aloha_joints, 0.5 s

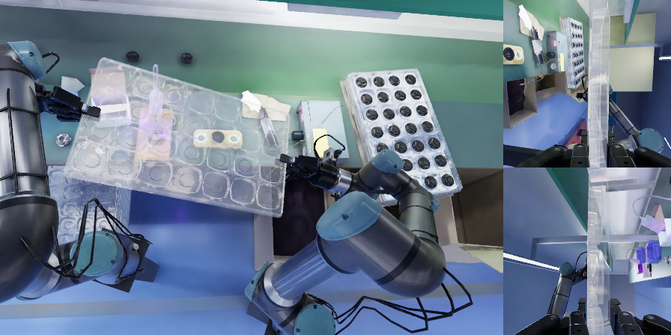R joints 67 -70 111 -15 -31 69, 395 -80 293, -10 97 23, -5 22 -97, 28. L joints 127 -95 101 -36 -152 -117, 294 398 408, 20 -95 -24, 5 -23 97, 19. Camera -2 20 1180, 36 -3 -93, 30 -94 14
[2.216, -1.664, 1.767, -0.626, -2.645, -2.040, 0.21, 1.168, -1.223, 1.929, -0.257, -0.544, 1.210, 0.32]

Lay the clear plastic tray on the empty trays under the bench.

[2.379, -1.666, 1.809, -0.587, -2.658, -1.968, 0.00, 1.107, -1.221, 1.920, -0.290, -0.600, 1.257, 0.68]
